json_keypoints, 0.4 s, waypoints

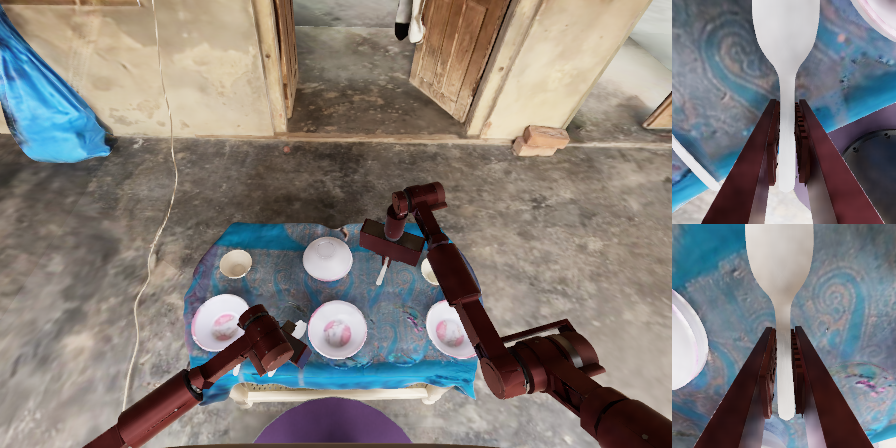R 589 -156 90, 9 -5 -99, -41 -91 0, 9. L 351 124 55, 10 -6 -99, -51 -86 0, 9. Base. Camera 105 -1 904, 61 -1 -79, 0 -100 1
{"right": {"points": [577.7, -150.7, 209.4, 594.7, -143.3, 90.0, 582.9, -169.3, 90.1]}, "left": {"points": [338.4, 131.1, 173.7, 343.2, 111.2, 54.6, 358.0, 135.8, 54.5]}, "base": [0.0, 0.0, 0.000]}

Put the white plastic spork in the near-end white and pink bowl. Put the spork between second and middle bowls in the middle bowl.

{"right": {"points": [517.7, -208.3, 222.4, 517.9, -198.0, 102.4, 509.5, -216.2, 102.5]}, "left": {"points": [357.8, 90.3, 214.5, 349.2, 83.7, 94.5, 359.4, 101.0, 94.5]}}
